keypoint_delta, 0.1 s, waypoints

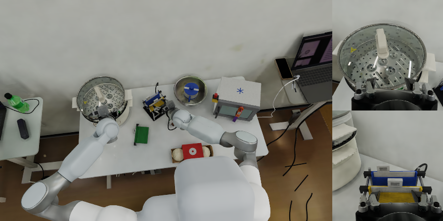R -84 1302 683, -48 58 66, 80 0 60, 65. L -348 1130 545, -26 72 64, 94 3 34, 63. Camera 1409, -2 90 43, 100 2 0

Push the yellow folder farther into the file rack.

R482499519496498500504498504 L553569429521503496507501508
